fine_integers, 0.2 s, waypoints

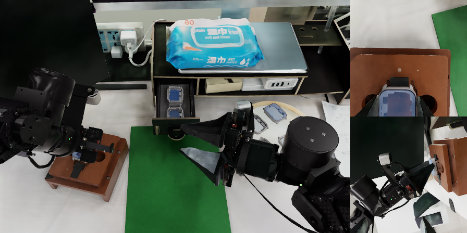R 337 -13 176, 40 91 -10, -23 0 -97, 48. L 391 187 90, 41 -12 -90, -29 -96 -1, 36. Camera 72 19 604, 59 -3 -80, -5 -100 0
33700,-1315,17641,-15925,5183,-1511,4848,39065,18672,8950,29769,-4499,6761,3635

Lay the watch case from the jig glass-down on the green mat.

33702,-1313,17635,-15922,5194,-1513,4821,39100,18656,8928,29756,-4497,6791,2850
